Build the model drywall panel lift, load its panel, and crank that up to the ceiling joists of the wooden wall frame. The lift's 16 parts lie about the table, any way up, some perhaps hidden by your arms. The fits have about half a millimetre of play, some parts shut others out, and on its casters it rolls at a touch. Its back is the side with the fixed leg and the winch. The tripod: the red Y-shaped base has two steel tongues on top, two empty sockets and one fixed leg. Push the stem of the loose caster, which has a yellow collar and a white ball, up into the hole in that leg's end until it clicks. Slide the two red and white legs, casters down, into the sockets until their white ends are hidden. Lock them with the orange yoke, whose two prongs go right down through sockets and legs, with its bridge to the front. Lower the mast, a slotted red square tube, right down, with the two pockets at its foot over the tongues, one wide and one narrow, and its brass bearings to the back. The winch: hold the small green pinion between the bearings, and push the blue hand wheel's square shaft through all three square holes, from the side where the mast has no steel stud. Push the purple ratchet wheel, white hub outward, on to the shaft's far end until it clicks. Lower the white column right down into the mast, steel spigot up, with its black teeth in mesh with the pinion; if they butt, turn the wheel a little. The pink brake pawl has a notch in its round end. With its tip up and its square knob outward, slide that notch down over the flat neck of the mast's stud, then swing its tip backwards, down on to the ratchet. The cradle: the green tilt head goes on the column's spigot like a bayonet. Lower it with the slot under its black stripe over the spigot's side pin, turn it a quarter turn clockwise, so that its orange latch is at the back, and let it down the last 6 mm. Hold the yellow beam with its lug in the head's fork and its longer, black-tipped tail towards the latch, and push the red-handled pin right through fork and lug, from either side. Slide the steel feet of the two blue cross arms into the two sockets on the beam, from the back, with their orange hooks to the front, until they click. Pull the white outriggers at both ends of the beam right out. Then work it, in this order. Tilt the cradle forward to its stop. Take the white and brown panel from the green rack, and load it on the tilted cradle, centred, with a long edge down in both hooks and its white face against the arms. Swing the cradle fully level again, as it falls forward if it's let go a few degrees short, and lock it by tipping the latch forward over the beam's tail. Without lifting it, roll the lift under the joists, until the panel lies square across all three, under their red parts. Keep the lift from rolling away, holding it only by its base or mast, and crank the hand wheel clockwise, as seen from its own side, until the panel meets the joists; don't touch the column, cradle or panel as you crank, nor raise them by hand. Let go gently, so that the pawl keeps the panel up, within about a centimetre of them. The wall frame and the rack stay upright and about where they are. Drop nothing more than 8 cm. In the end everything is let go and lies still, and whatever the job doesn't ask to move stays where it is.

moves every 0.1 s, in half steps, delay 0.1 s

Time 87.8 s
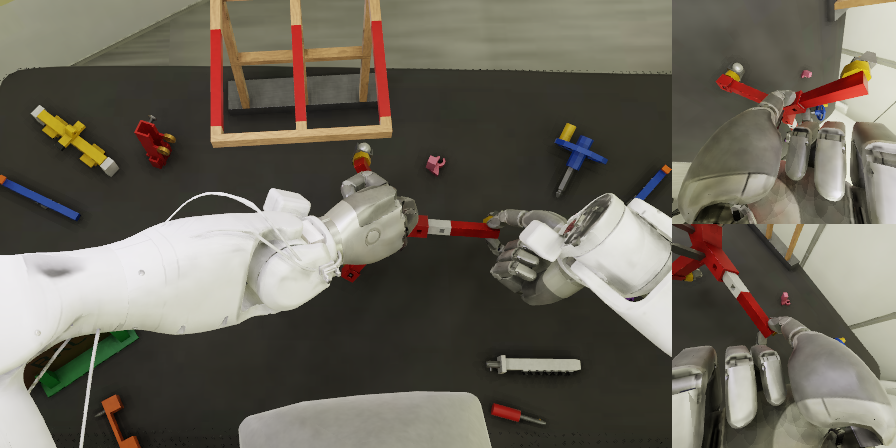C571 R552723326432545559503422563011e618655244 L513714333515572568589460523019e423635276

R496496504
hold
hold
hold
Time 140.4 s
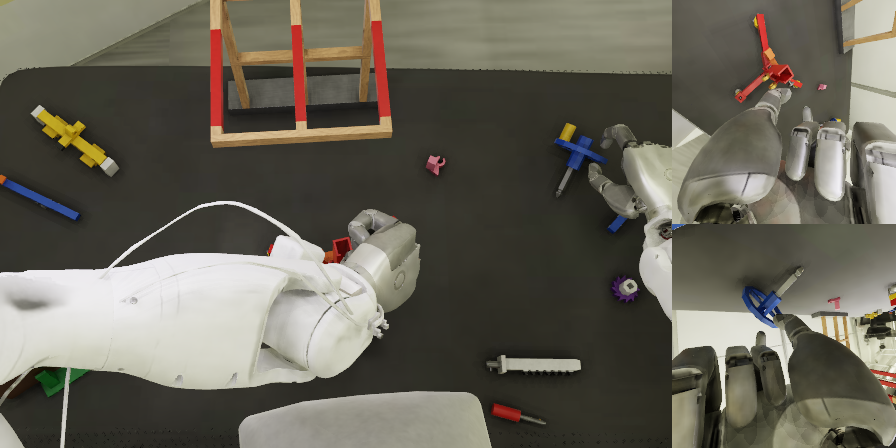C571 R597733358473577558460546421024e614663248 L507700314481576563591489541031e424617270

R498506504
R496506504
R496506504
R498506504
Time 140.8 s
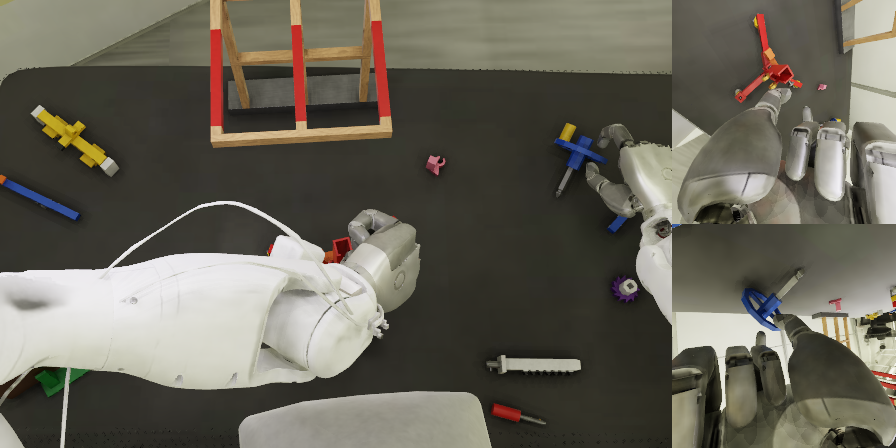C571 R596734359473577558460546421024e613664249 L507700314481576563591489541031e424617270

R496506504
R496504504
R498504504
R498506504
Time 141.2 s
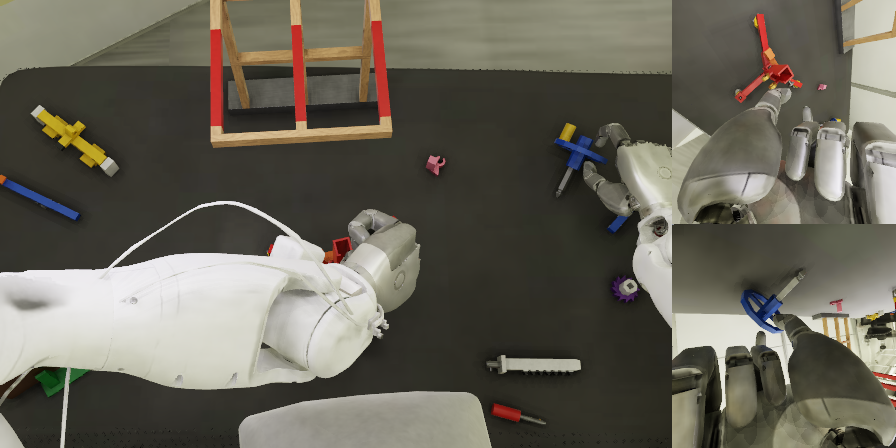C571 R596735360473577558460546421024e612665250 L507700314481576563591489541031e424617270

R498504502500500502486
R498500500500500502486
hold
hold
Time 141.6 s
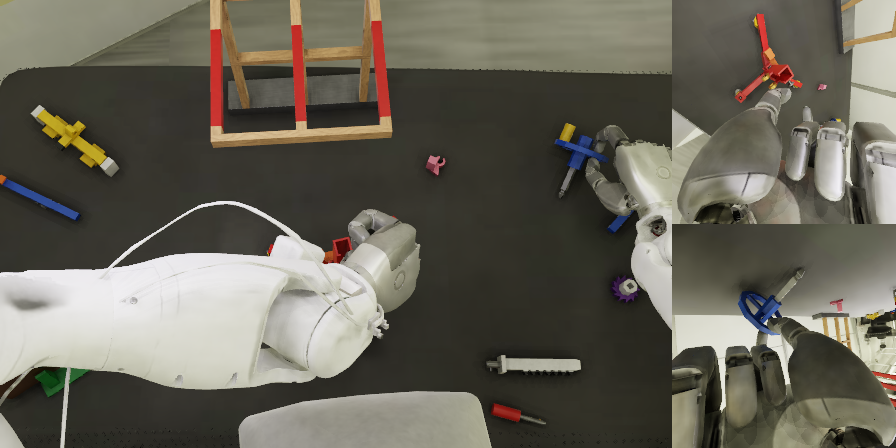C571 R596736360472577558459545421008e611666250 L507700314481576563591489541031e424617270

hold
hold
R500500500500500500492
R500500500500500500492
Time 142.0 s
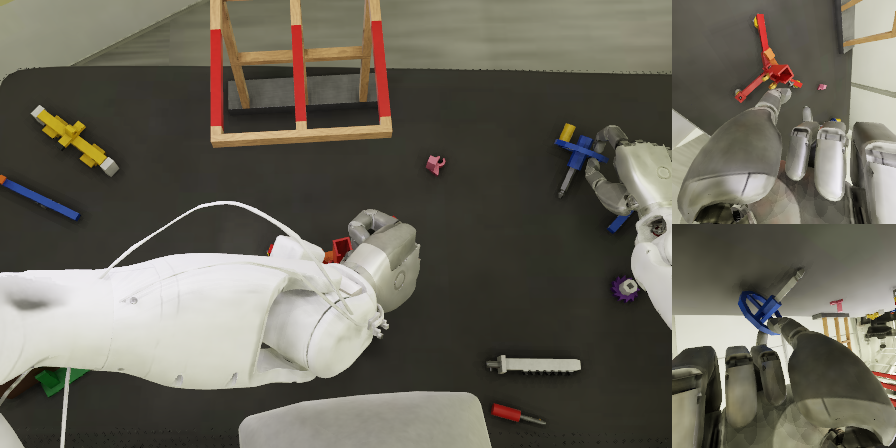C571 R596736360472577558459545421007e611666250 L507700314481576563591489541031e424617270

hold
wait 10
R494478494500496500497 L500500498498498498500
R487456489500494498497 L498502496494496498500
R473456476502488498497 L498504492488494493500
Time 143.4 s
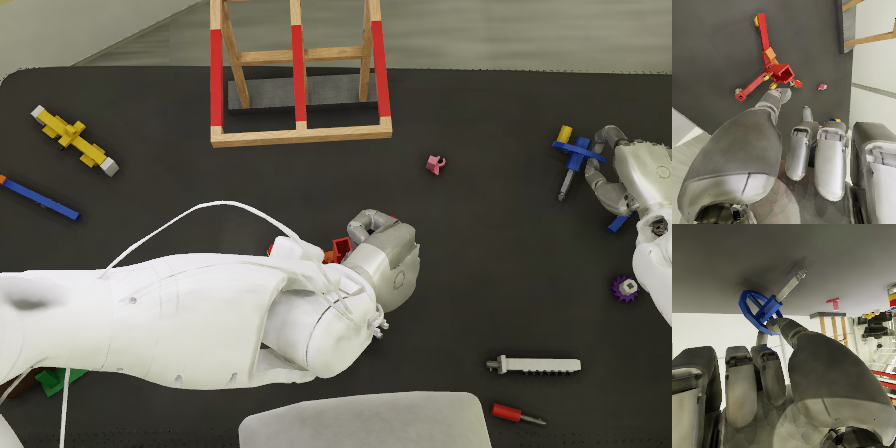C571 R594733359471577557461545420006e613664248 L507700314481576562590489542031e423618270

R458466461504480500497 L497504490485492489500
R443476446504472498497 L495504486479488487500
R432480438506468496497 L495506482475486482500
R430482436506466498497 L495506484473484482500
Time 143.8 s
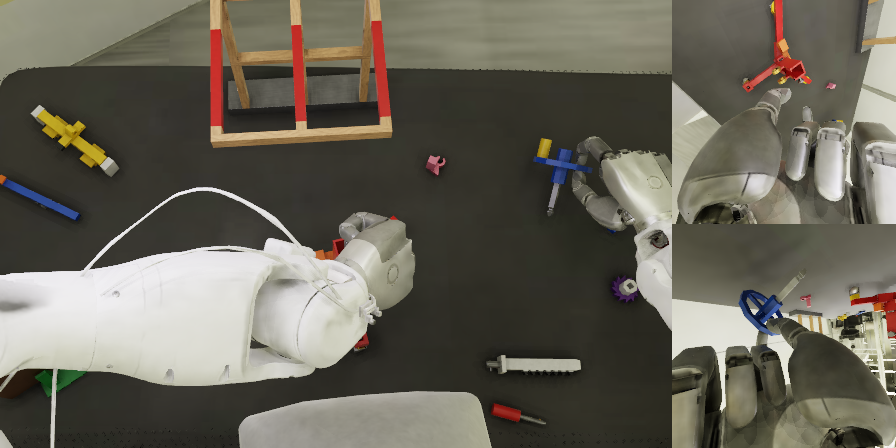C571 R583726349463576553477548415006e618659243 L506701311484586549586487550031e420620270

R430482438506466498497 L495506484473484482500
R428482435506466498497 L497506482475486482500
R426484435504466498497 L495508482475486482500
R426484435504466498497 L495508484473484482500
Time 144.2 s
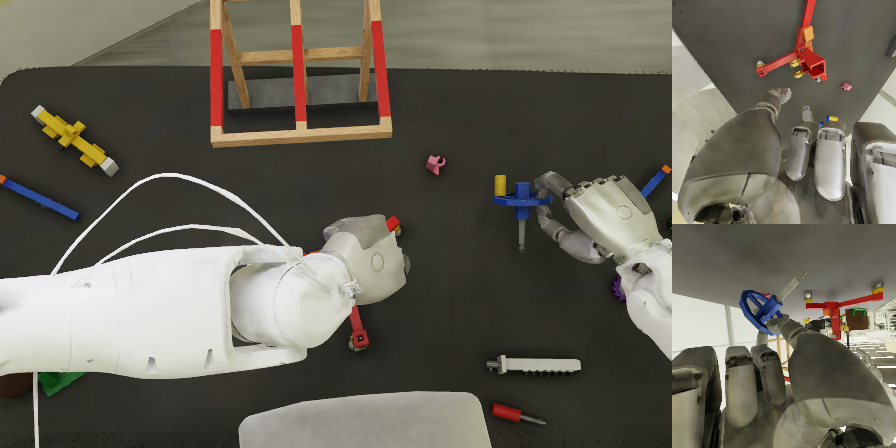C571 R567723335451575544500551414006e621656238 L505703307492595530578487562031e414624268

R426484435506466498497 L495506484473484482500
R428484435506466498497 L495506482475486482500
R428482435504466498497 L495506482473486482500
R426484435504466498497 L495506482473486482500
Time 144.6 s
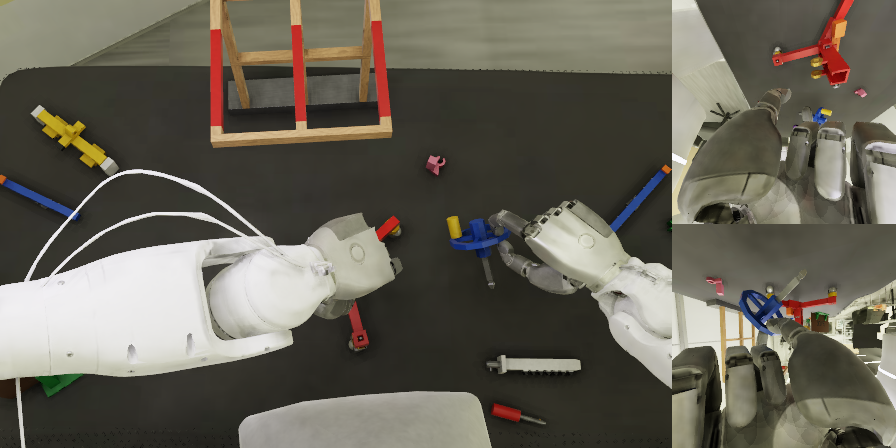C571 R552720322443574535521554418006e623655236 L504704303501599513570490571031e409628266

R426484435506466498497 L495506484475484482500
R426484435506464498497 L495506484473484482500
R426484435504464498497 L495506482473486482500
R424484435504466498497 L495506484475486482500
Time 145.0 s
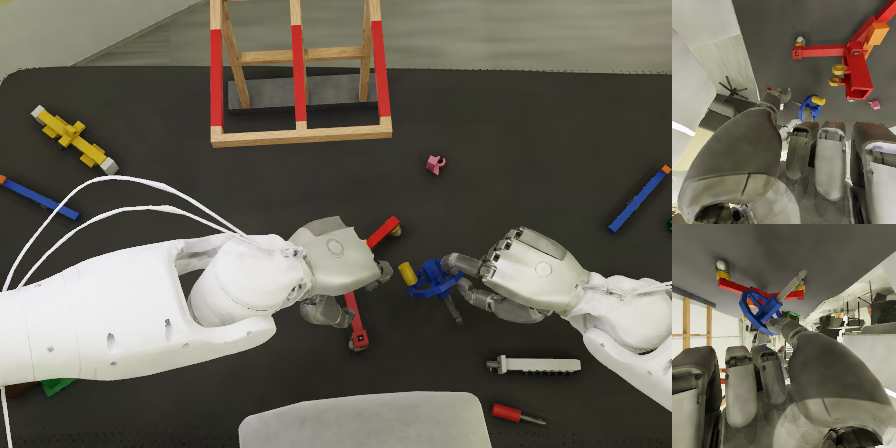C571 R534716306436574519545556430006e622654237 L503706299516598491559498580031e404633263

R424484435506466498497 L495506484475484482500
R424484435506464498497 L495506482473484482500
R424484435504464498497 L495508482473486482500
R458490463502480498497 L496504492485492491500
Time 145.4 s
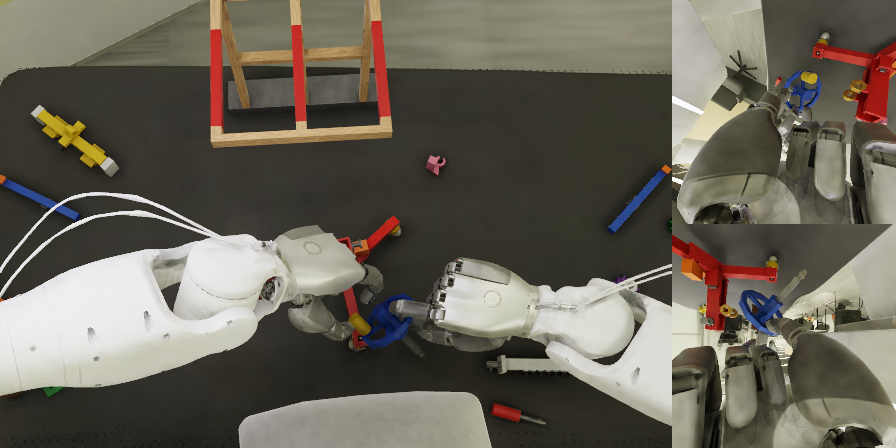C571 R519713293434575506560558445006e620654242 L502707295529593476551506586031e400637261

R491496491
hold
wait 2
L502508498
L504514496
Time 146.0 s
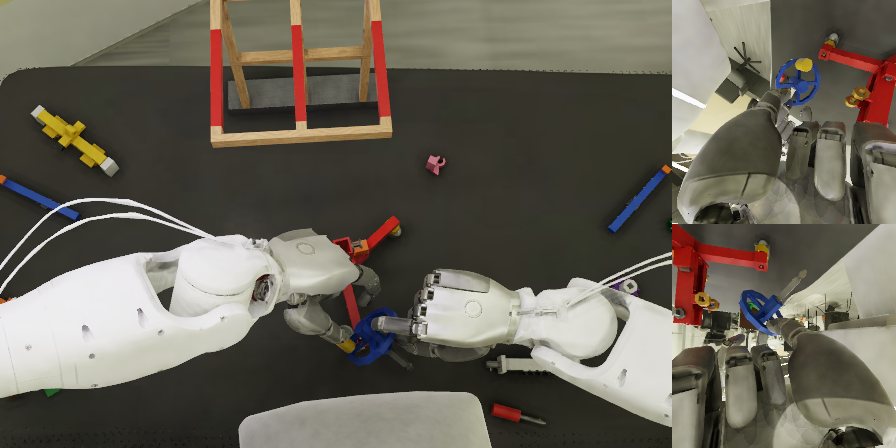C571 R514712288434575501565557451006e618654244 L502708294534590471548510587031e399638260

L506516494
L506514496498500498500
L504512496
L502510496
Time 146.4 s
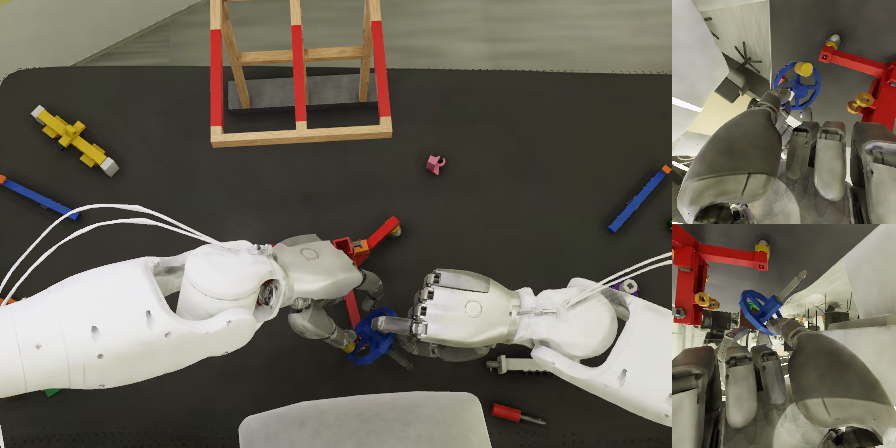C571 R514712288434575501565557451005e618654244 L503711293535589470549510587031e400639261

L502510498
L504510498
L504510496
L502508498
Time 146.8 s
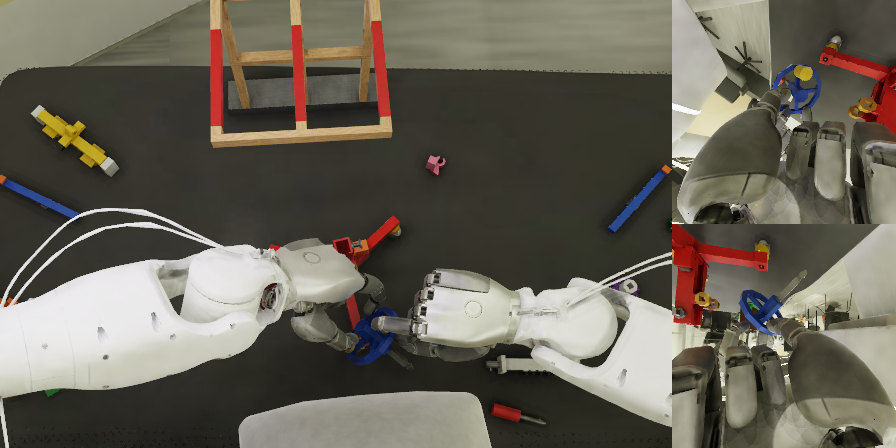C571 R514712288434575501565557451005e618654244 L504713293535589470549510587031e401640262

L502506498
L502506498498502500500
L502508498
L502508498
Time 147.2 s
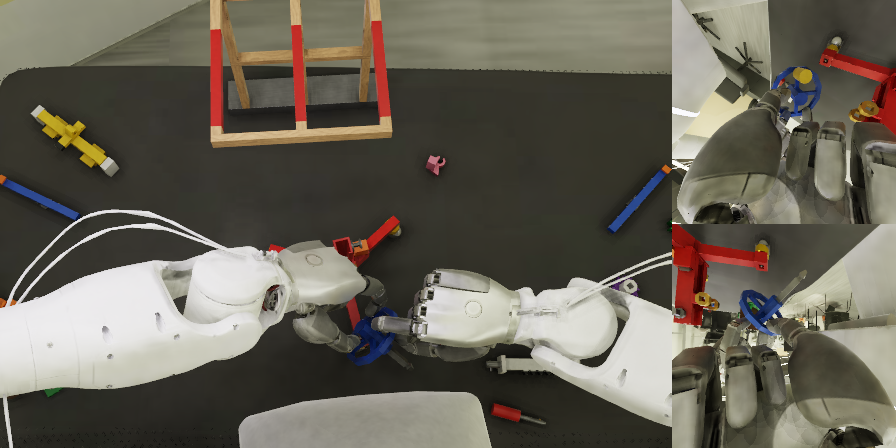C571 R514712288434575501565558451005e618654244 L504714292535589470549510586031e402641262

L502506498
L502506498
L502508498
L502508498
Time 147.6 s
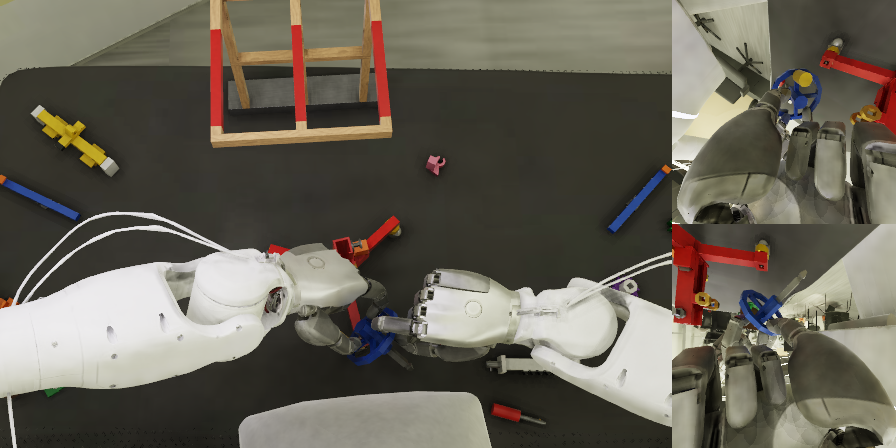C571 R514712288434575501565558451005e618654244 L505716292535589469549511586031e402641263

L504506496
L502504498
L500502500500500500485
L500502500500500500485
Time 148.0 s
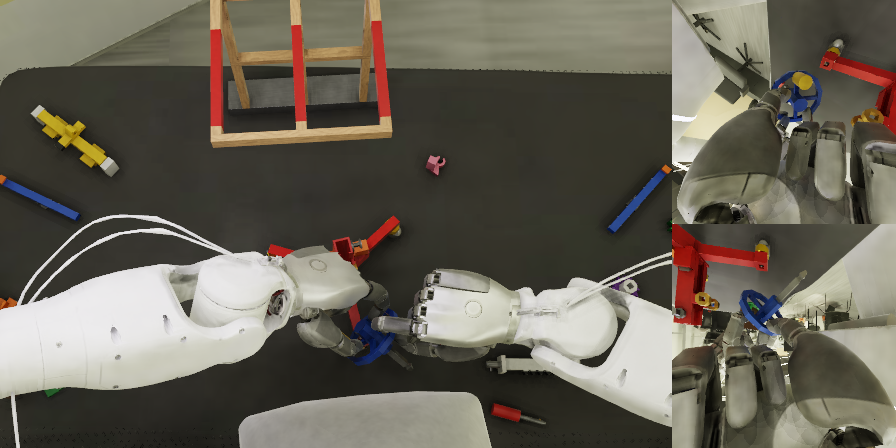C571 R514712288434575501565558451005e618654244 L505717291534589469549511586028e403642263

hold
hold
hold
hold
L500500500500500500482
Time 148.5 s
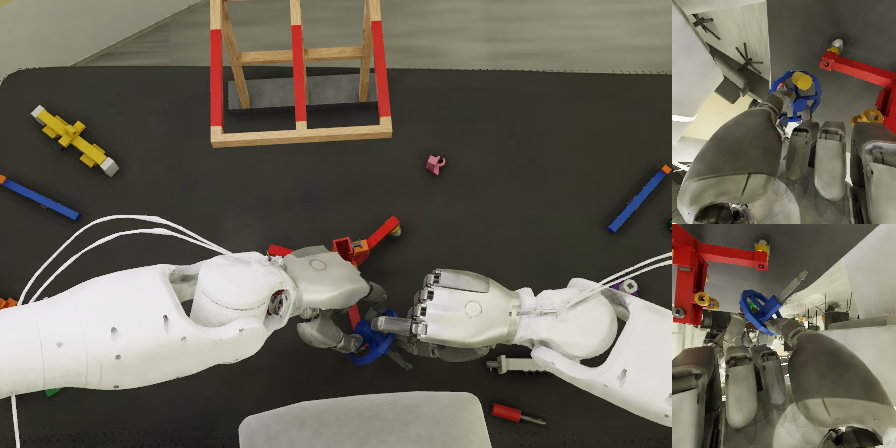C571 R514712288434575501565558451005e618654244 L506717291535589469549511586019e403642263

L500500500500500500482
L500500500500500500485
L500500500500500500485
L500500500500500500485
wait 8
R500500500500500500517
R500500500500500500517
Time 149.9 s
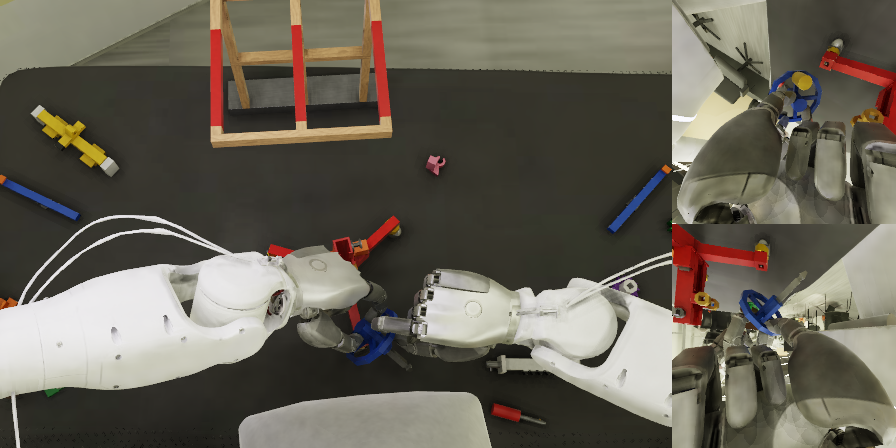C571 R514712288434575501565558451006e618654244 L506717291535589469549511586018e403642263

R500500500500500500510
hold
hold
hold
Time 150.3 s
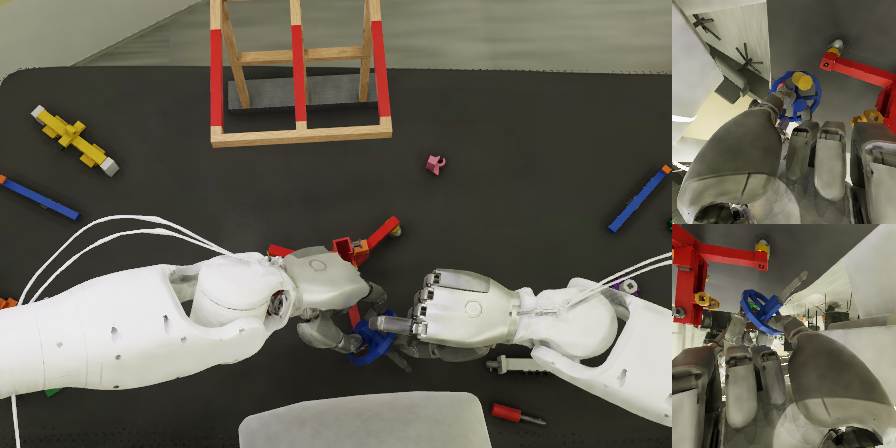C571 R514712288434575501565558451017e619653244 L505717291534589469549511586018e403642263

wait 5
R512488501
R522476501
R526470500
R528470498
R516484499
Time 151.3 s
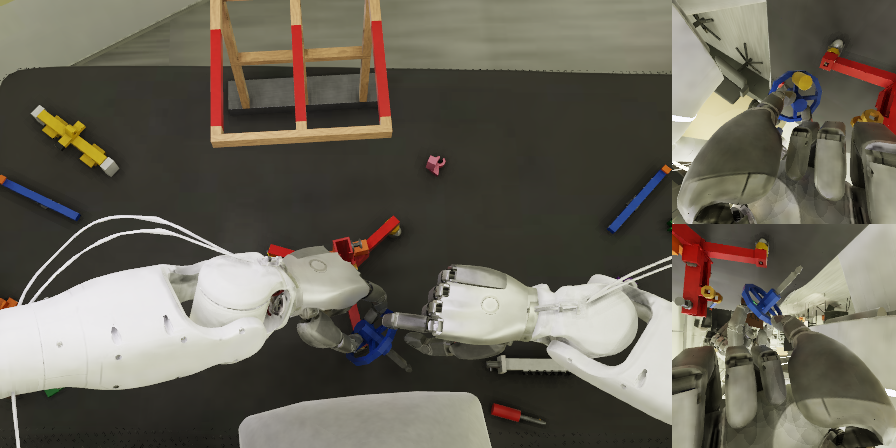C571 R519707288434575501565558451017e621651240 L505717291534589469549511586018e403642263

R504496500
hold
hold
R537512514494522504500
R574522529488542507500
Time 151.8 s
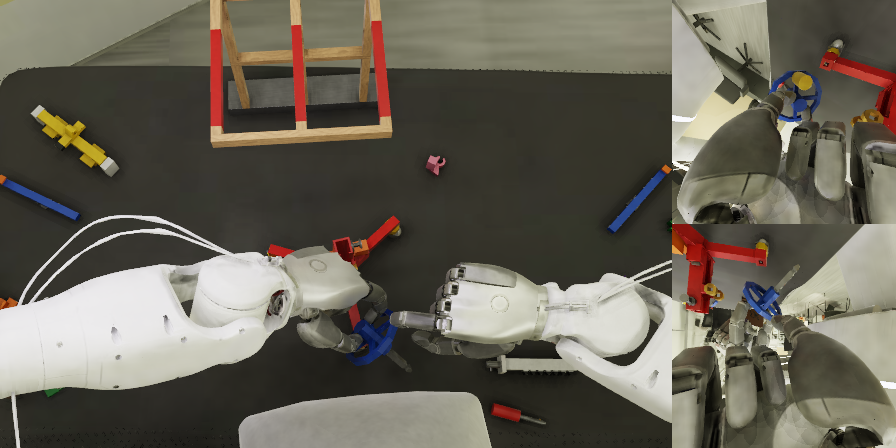C571 R521706289434575503563558448017e622651237 L505717291534589469549511586018e403642263

R586528531484548507500
R586528531484548507500
R586526531486548507505
R586528531486548507505
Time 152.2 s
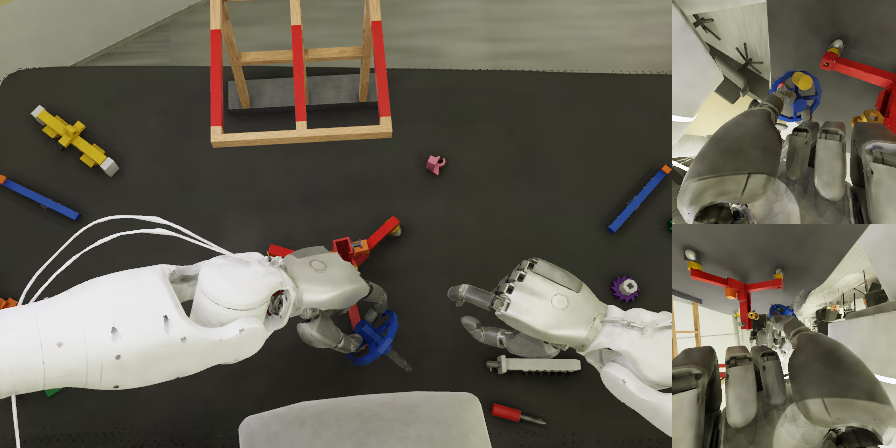C571 R539711296434572518537553424018e627651225 L505717291534589469549511586018e403642263

R586528531483548509505
R586528529483548509500
R584528529486548507506
R584526531486548507505
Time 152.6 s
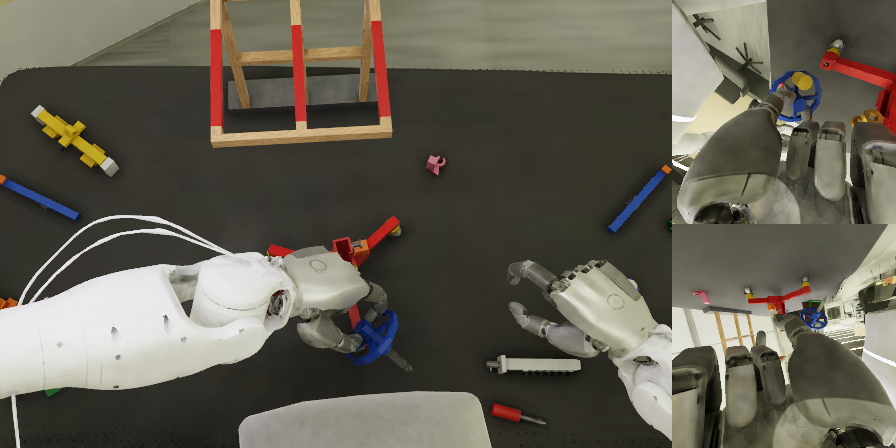C571 R558717303439571534502544410025e628650217 L505717291534589469549511586018e403642263

R584526531484548507506
R584528531484546507500
R584528531486546507505
R584526529486548507500
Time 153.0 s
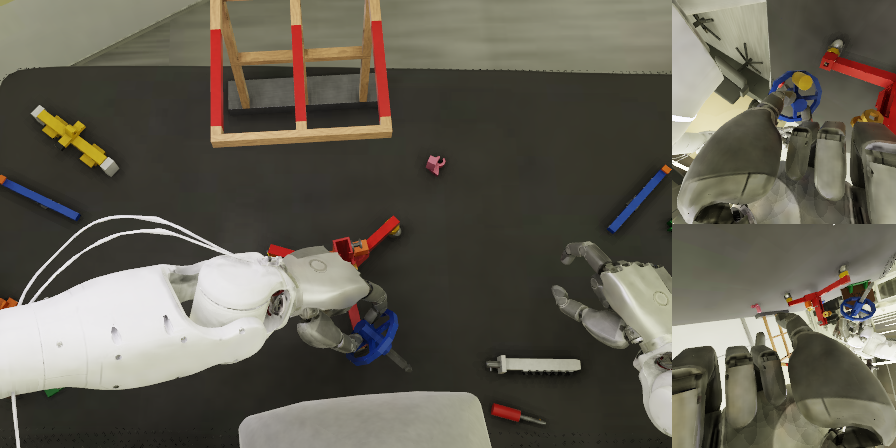C571 R577723310449573546467533411031e628650215 L505717291534589469549511586018e403642263

R582526529484548507505
R582528531484546507500
R582528531486546507505
R582526531486546507500
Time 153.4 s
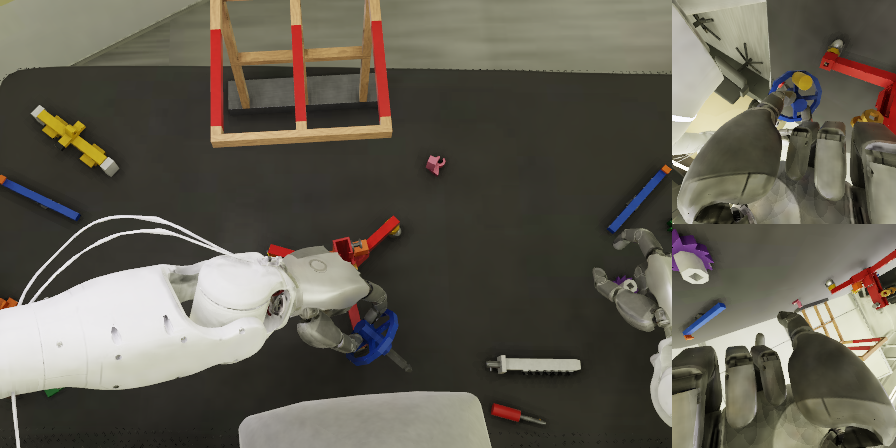C571 R596729317464577553435520427037e628651217 L505717291534589469549511586018e403642263

R580526533486546507500
R580526533486546507500
R580526533486546507500
R580526533484548507500
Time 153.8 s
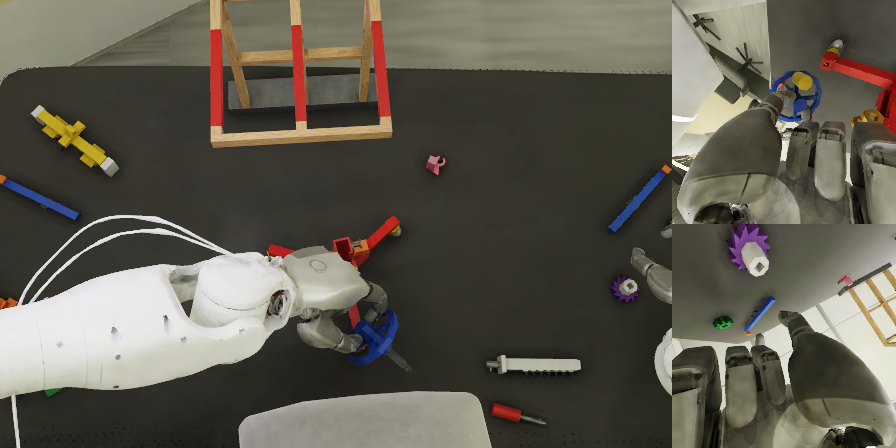C571 R615735324479581555412509454039e627652223 L505717291534589469549511586018e403642263

R580526533483548509500
R580526533485546509500
R541516517492524504500
R504504504
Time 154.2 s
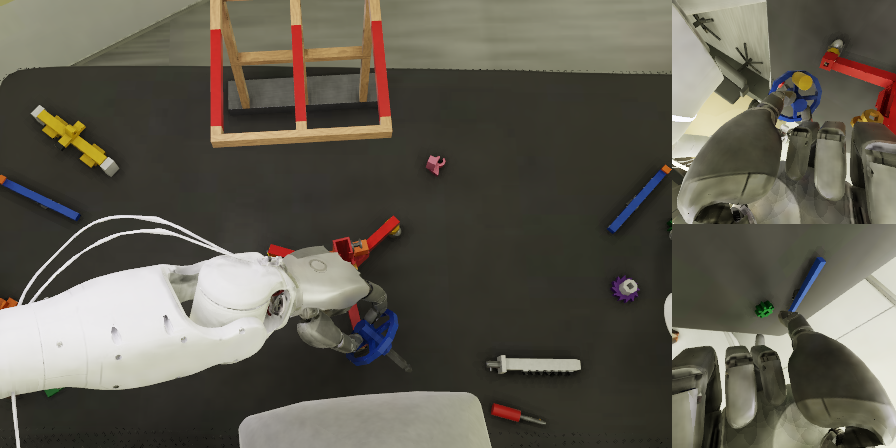C571 R632740331492586550401500485039e624655232 L505717291534589469549511586018e403642263

hold
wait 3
R498508504
R498514508
R498516508
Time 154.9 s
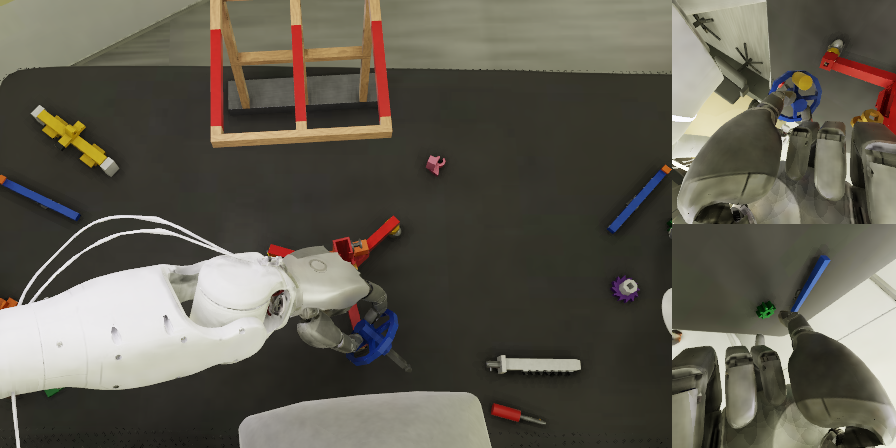C571 R632741331493587550401500486039e623656234 L505717291534589469549511586018e403642263

R498514508500502500500
R498512506
R498510504
R498508504e493494518
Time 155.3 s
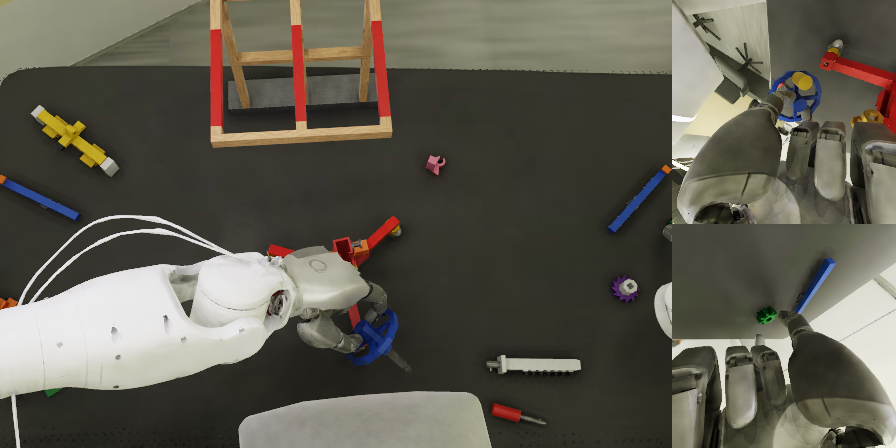C571 R632744333493587550401500486039e622657237 L505717291534589469549511586018e403642263

R498508506e493492522
R497504510
R498506506502502500500
R500506504
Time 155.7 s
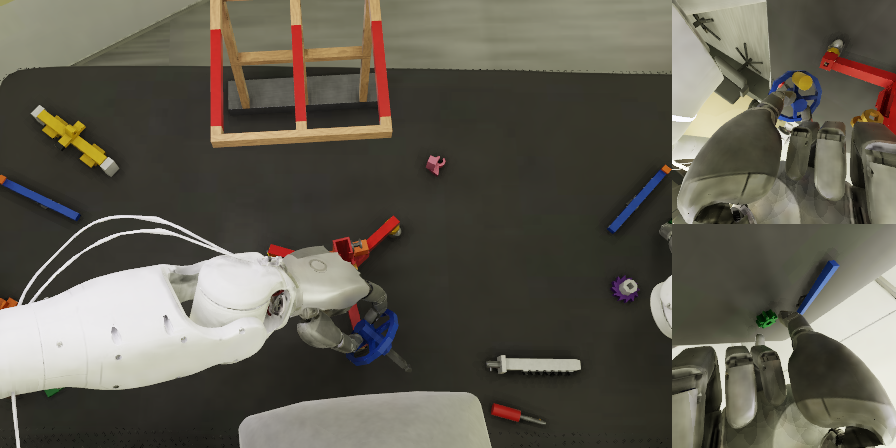C571 R631746334493587550401500486039e621657239 L505717291534589469549511586018e403642263

R500506502
R500506502
R500506504e493494516
R498506504e493492518
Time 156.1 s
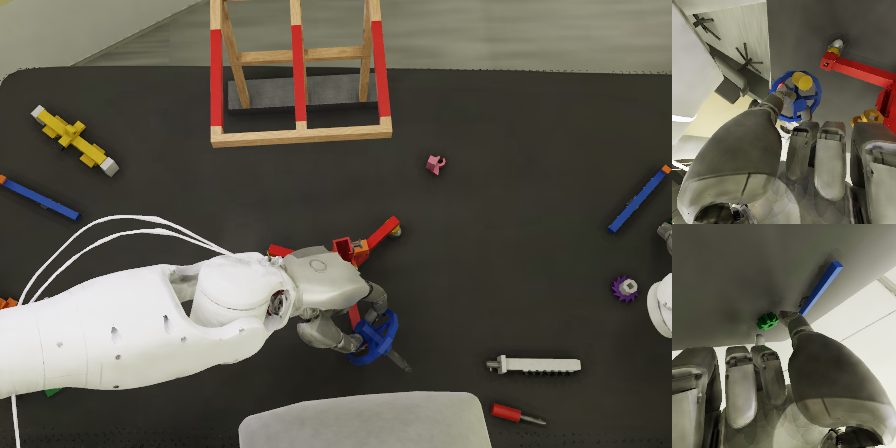C571 R631748334494586550401500487039e620658241 L505717291534589469549511586018e403642263

R498502508
R500506504
R498506504
R498506504
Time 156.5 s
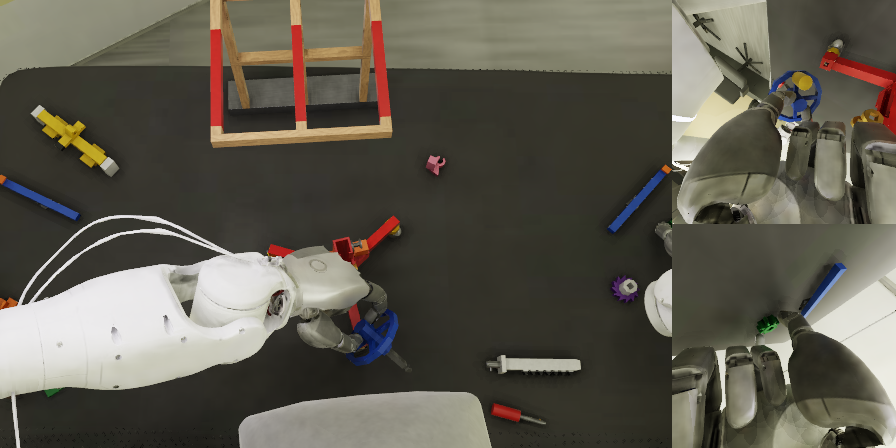C571 R631749335494586550401500487039e618657243 L505717291534589469549511586018e403642263

R500504502
R500502502500500500484
R500500502500500500484e495494510
R500500500500500502495e498492508
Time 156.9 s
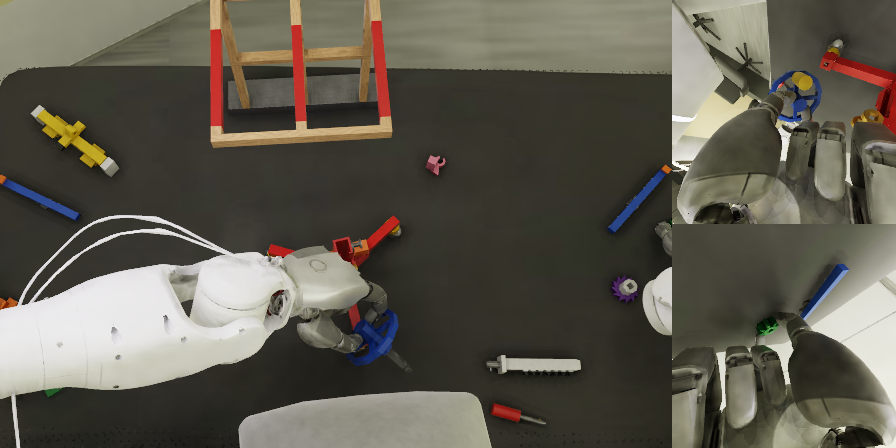C571 R631749336494586550401500487030e618658244 L505717291534589469549511586018e403642263

hold
hold
hold
R500502500500502500475
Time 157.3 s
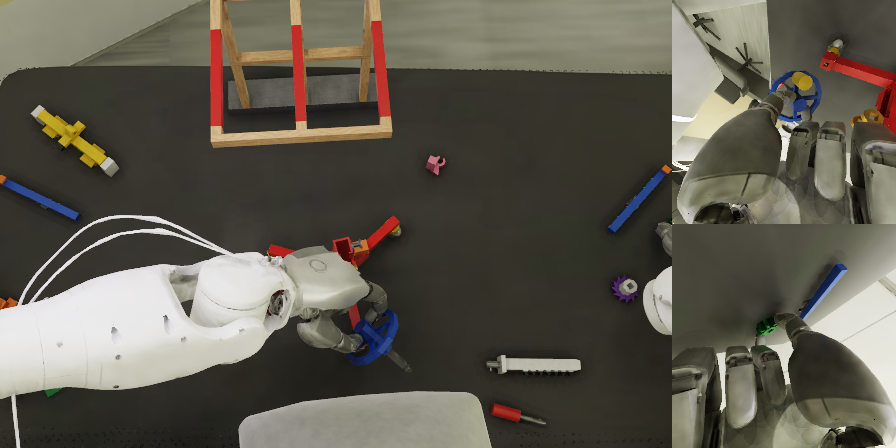C571 R631749336493586550401500487028e618657244 L505717291534589469549511586018e403642263

R500502500500502500475
R500502500500500500475
hold
hold
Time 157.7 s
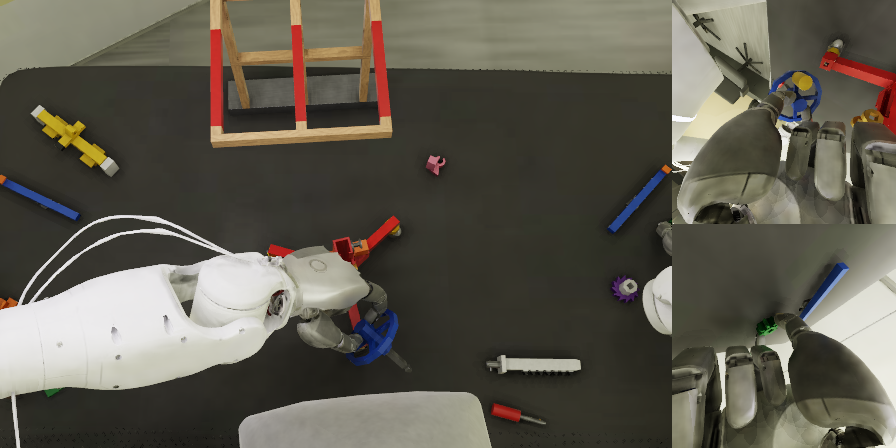C571 R631749336494586551401500488028e617657245 L505717291534589469549511586018e403642263

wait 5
R490478495500500504490 L496502500498498500490
R482454493502500506490 L494502498496496498490
R465452488507500514490 L486506497490492495490
R443462479509498523490 L478510497486488495490
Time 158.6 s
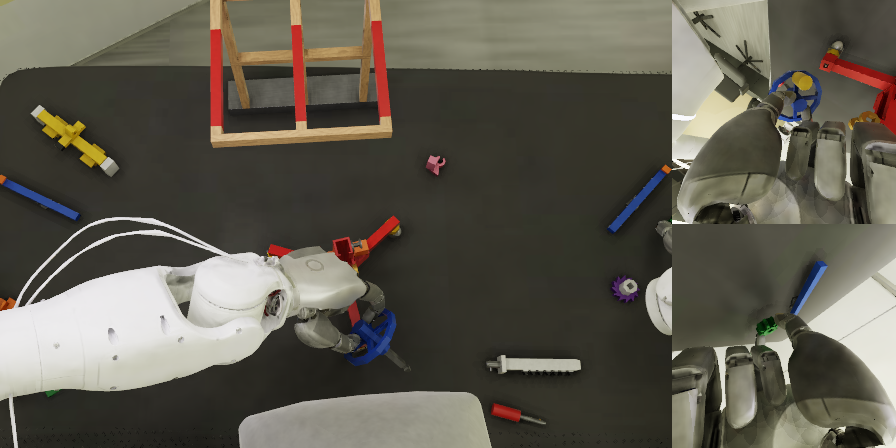C571 R629745335491586550401497487028e619654242 L505718291536588469548512587018e402642263

R428470472508498529490 L470510498484484495490
R414476469510498535490 L466510496480482495490
R408476470510496535490 L466510498480480493490
R408476470508496533490e510492475 L464508500482480493490
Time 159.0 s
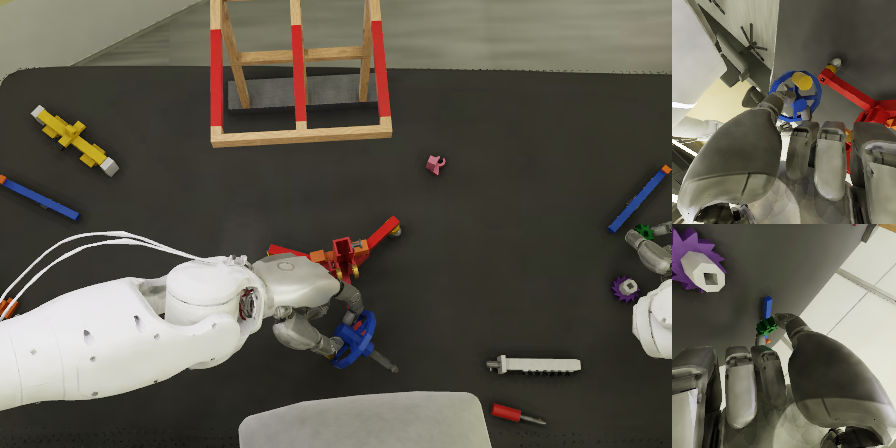C571 R609738328468577556405473484028e624651232 L498720291544581462537522590018e397644258

R407476474506496534490 L464506502484480495490
R405472478506494534490 L466504502484480495490
R407472476504492534490 L464502504484478495490
R407472474502492534490 L464500504484478495490
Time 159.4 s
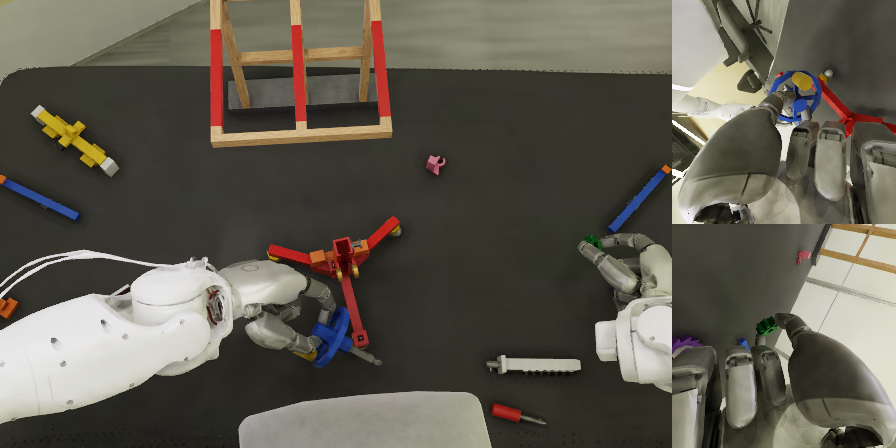C571 R591733323450565557415452479028e626650228 L491721291553575460525531592018e393645252

R407472474500494536490 L464500504484480493490
R408472472498494538490 L466498506486480493490
R408472468496492538490 L465498508486478495490
R408472464496492538490 L465498508484478493490
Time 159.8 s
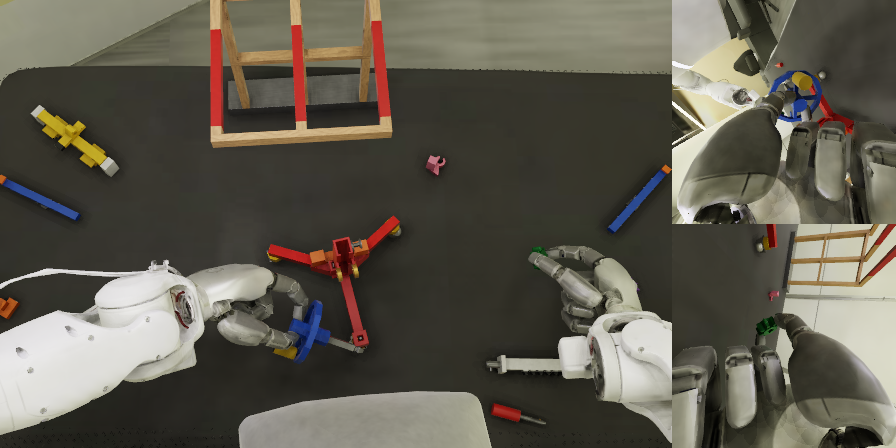C571 R570727317430548554433430475028e626651226 L484721292563568461512540591018e388646245

R410474462494492540490 L465498508484480493490
R410476460492492540490 L465498508484480493490
R408478460492492538490 L469500510485478491490
R408480462492492538490 L473502512483476489490
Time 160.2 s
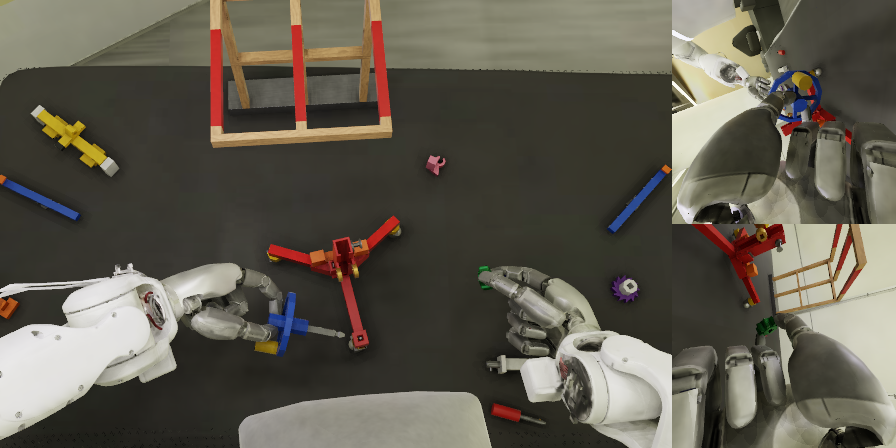C571 R547721308414524546462411476028e626653227 L475720294573558466499552586018e385646238

R404486468492494534490 L479502515483476489490
R401490474492494530490 L483502517485474489490
R399496488493494524490 L491506523485472487490
R398500500493496518490 L496508528485472487490
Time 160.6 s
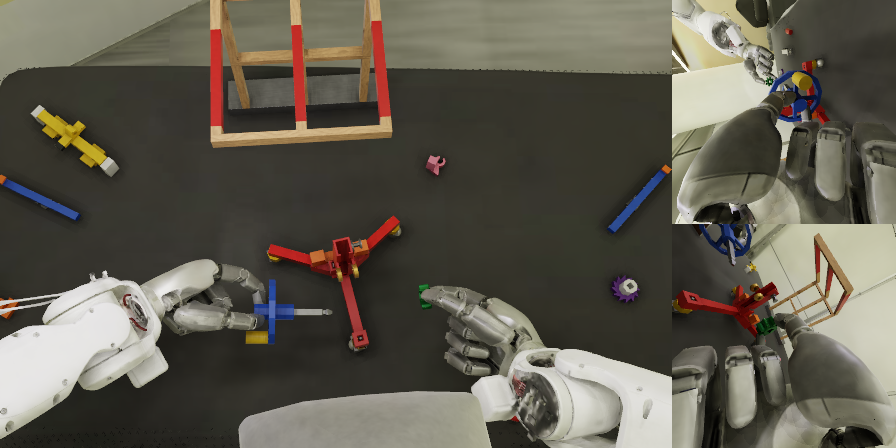C571 R525718301409504541487403481028e622658235 L471720298584547475488563577018e384647236

R395504510493496512490 L502508528487474485490
R397508518492496507490 L506508530487474485490
R441506510496498504490 L505506516492484494490
R484502501
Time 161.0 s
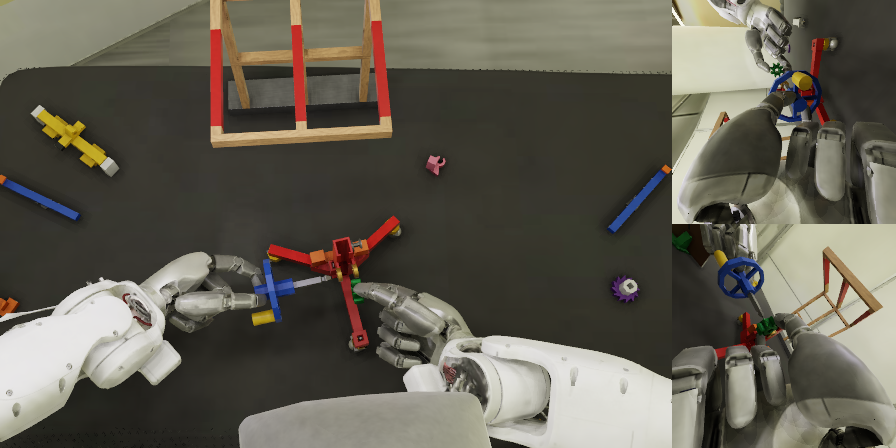C571 R505719304408498538496401486028e613666248 L472722304592537488481571567018e385648238

hold
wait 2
R502500502504488502490
R504500504508478506490
R506500504506486504490
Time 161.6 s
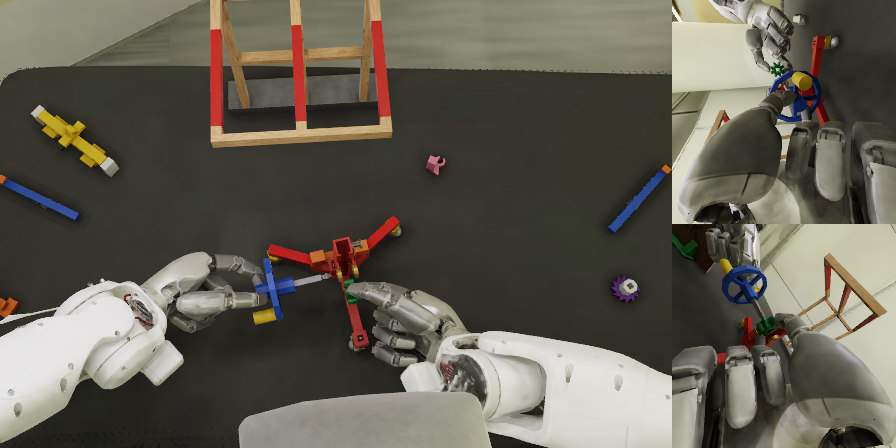C571 R504719304406497535497401484028e612666249 L472722304592537488480571567018e385648239

hold
hold
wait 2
R498502502
R498502504500500502490
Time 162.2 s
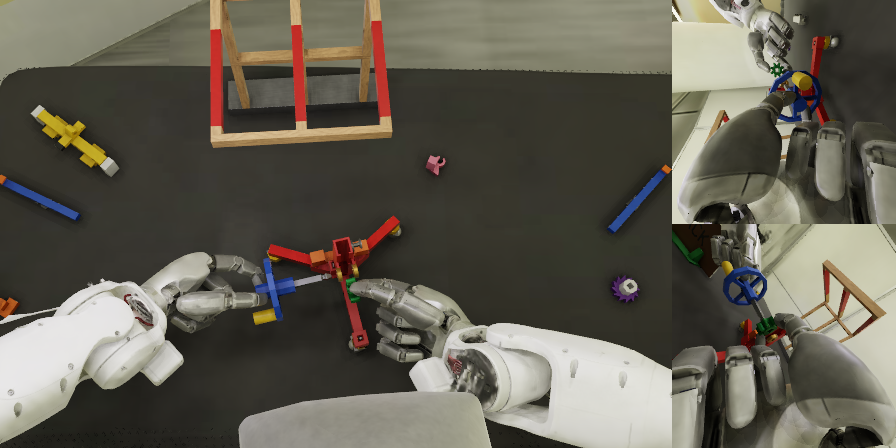C571 R505719304404494529500402482028e612665249 L472722304592537488480572567018e385648239

R498502504
R498504506
R498504506500500502490
R498502504
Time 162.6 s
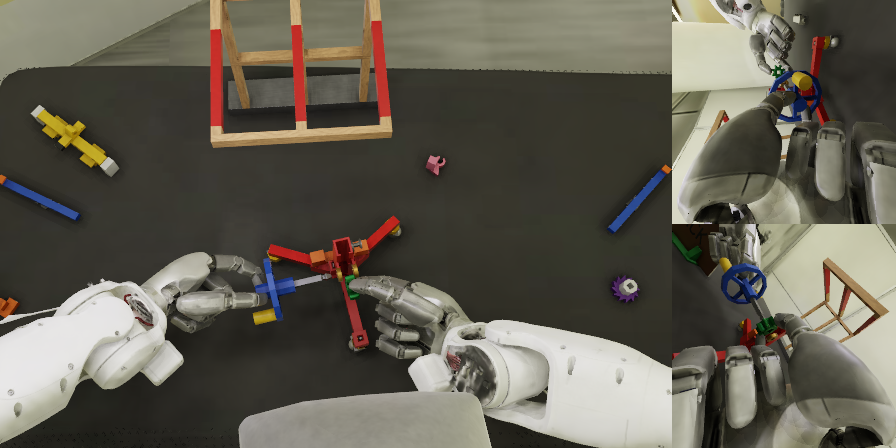C571 R504720306404493529501402482028e611665250 L472722304592537488480572567018e385648239

R498502504
R498502506
R498502504
R498502504
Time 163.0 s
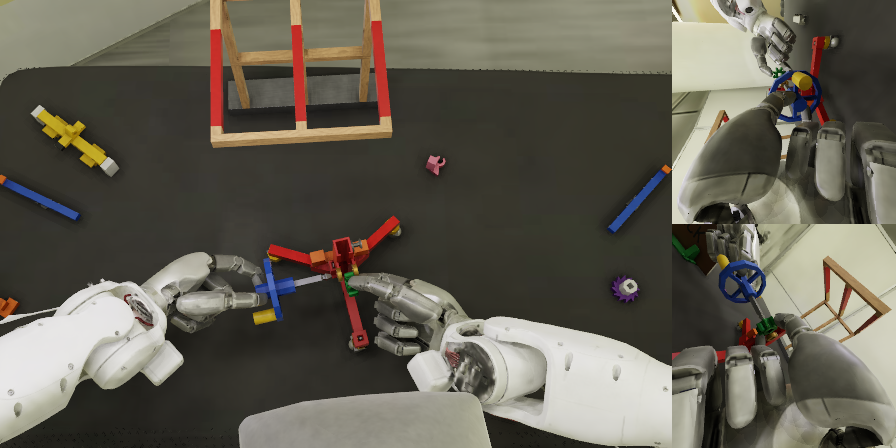C571 R504720307404493529502402482028e611666250 L472722304592537488480572567018e385648239

R498502504
R498502502
hold
hold
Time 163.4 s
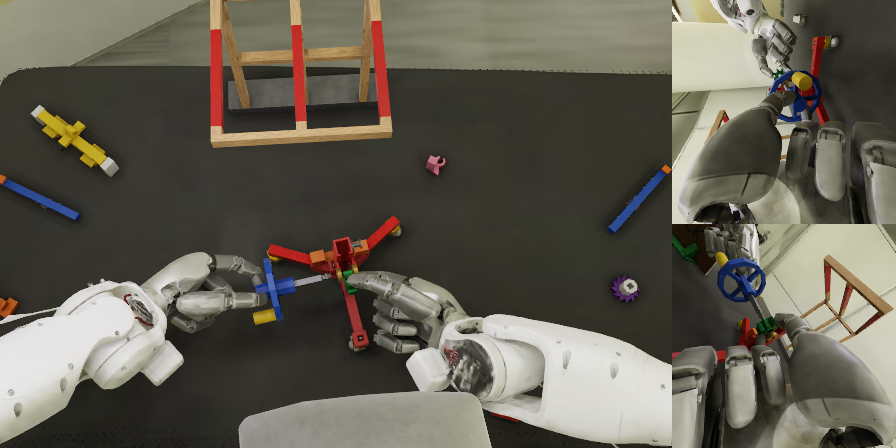C571 R504720307404493529502402482028e610666251 L472722304592537488480572567018e385648239

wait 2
R500502504
R500502506
R498502504
R498502504
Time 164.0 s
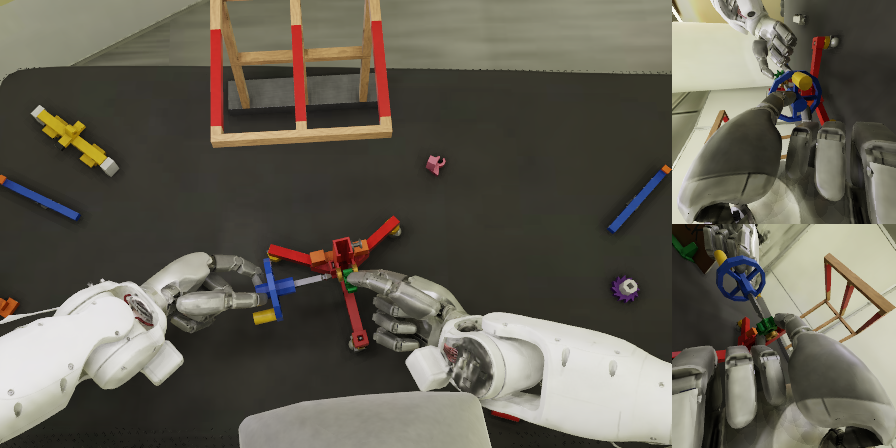C571 R504721308404493529502402482028e610666251 L472722304592537488480572567018e385648239

R500504506
R500502504
R498502504
R498504506
